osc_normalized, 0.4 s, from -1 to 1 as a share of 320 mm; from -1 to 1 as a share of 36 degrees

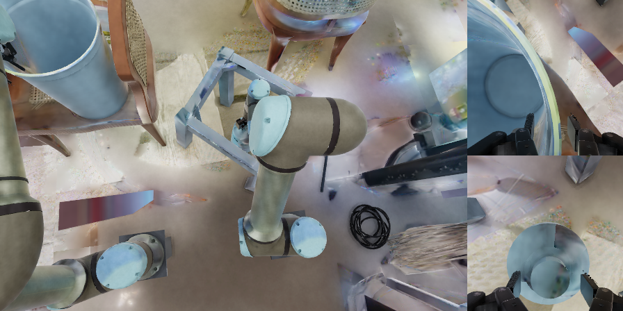R 501 -205 261, 0 0 -100, -42 91 0, 72. L 533 491 714, 8 -7 -99, -76 64 -10, 42. Camera 74 1 1334, 25 -10 -96, -14 -99 7

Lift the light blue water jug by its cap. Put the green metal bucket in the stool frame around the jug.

[0.001, 0.000, -0.008, 0.000, 0.000, 0.000, -0.63, 0.002, -0.002, -0.015, 0.000, 0.000, 0.000, 0.04]
